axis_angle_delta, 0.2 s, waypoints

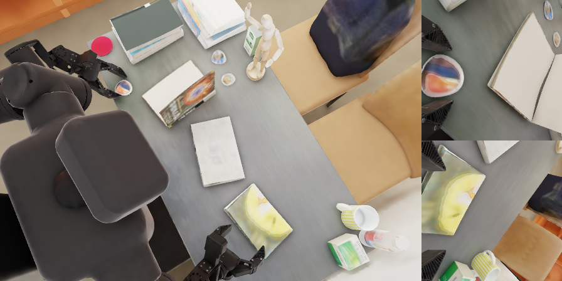R 248 -253 148, 78 13 -62, 45 -80 40, 108. L 100 432 12, 55 -46 -70, -64 -77 0, 75. Camera 175 -134 1057, 11 20 -97, 88 -48 0

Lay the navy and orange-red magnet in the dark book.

right position: 0.0 0.0 0.0; gripper: 10.8
left position: 0.1 0.0 0.0; rotation: 0.06 -0.13 -0.99 0.1; gripper: 4.7
